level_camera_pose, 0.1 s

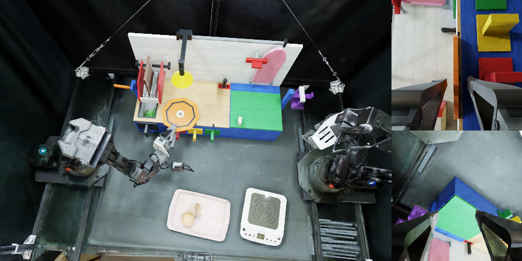R 379 730 292, -14 97 21, -82 1 -58, 49. L -71 878 366, 54 1 84, -1 100 -1, 25. Camera 990, 1 93 38, 100 -1 0
R595683323486597521418501442049 L482719341554501584499600499025

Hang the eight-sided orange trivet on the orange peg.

R595683323486597521418501442050 L483719343554501584500600499000
